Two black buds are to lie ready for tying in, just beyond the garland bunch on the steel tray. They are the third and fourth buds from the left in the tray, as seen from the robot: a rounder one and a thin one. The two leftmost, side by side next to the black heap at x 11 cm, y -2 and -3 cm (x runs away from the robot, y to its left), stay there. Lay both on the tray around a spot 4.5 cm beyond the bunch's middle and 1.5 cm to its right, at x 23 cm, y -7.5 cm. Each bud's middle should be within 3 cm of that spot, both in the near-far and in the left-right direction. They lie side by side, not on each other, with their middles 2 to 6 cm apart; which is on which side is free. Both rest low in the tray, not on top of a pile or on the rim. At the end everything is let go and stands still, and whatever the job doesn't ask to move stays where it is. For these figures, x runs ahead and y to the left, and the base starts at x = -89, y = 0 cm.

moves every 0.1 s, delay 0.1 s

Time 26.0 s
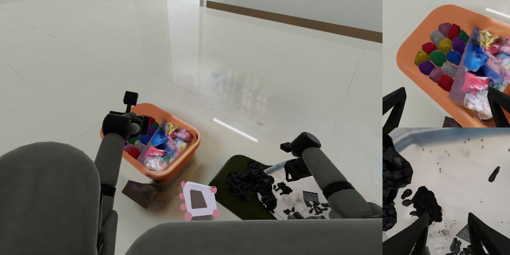C546 R603673347500600500595500532044e587596272 L442629384485566574598522500089e451600267

R484505492497490499500
R488506491497492499500
R495503495498495498500
R496504498498494499500
R496507498498493499500
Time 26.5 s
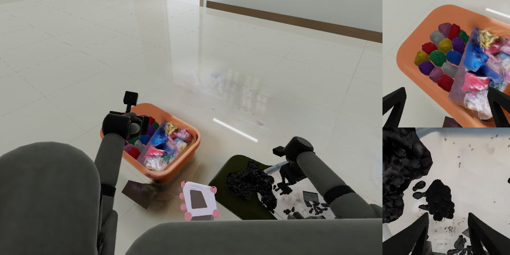C546 R597675343502600496590500543044e589595270 L442629384485566574598522500089e451600267

R498507498498492499500e498502500
R499506500498492498500
R496508499497492499500
R494507498498494500500
R497502501
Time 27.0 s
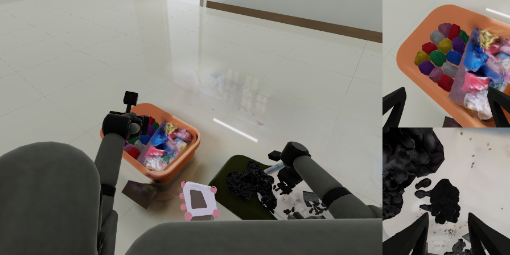C546 R596679341504600491584501554044e589595270 L442629384485566574598522500089e451600267

R498500503
R499500502
R500500502
R500500502
R500500502
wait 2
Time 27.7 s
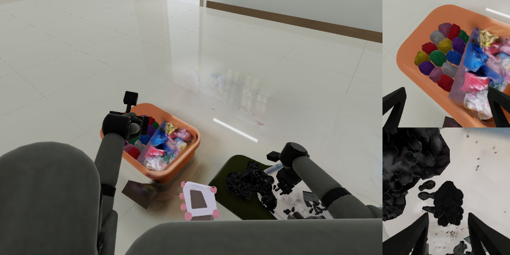C546 R596678342505600492584500555044e589595270 L442629384485566574598522500089e451600267

R500504502
R499507503
R500508501
R498507502
R499507502
R499507500
